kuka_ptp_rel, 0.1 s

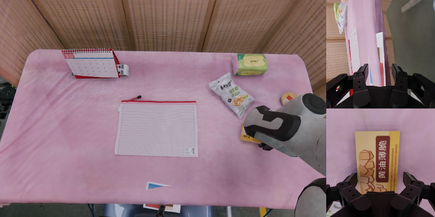R joints -1 21 -15 -137 12 157 24, 468 -406 26, -1 -1 -100, -99 10 1, 85. L joints -57 27 -35 -165 103 101 -140, 148 -10 14, 87 -18 -46, -46 9 -89, 44. Camera 230 -8 850, 37 2 -93, 7 -100 0

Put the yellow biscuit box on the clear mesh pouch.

R: PTP_REL {A1 0.00, A2 0.08, A3 0.00, A4 0.03, A5 0.08, A6 0.04, A7 -0.07}
R: GRIP(84.6)
L: PTP_REL {A1 -0.02, A2 0.14, A3 -0.07, A4 0.02, A5 -0.03, A6 -0.19, A7 -0.15}
L: GRIP(43.8)
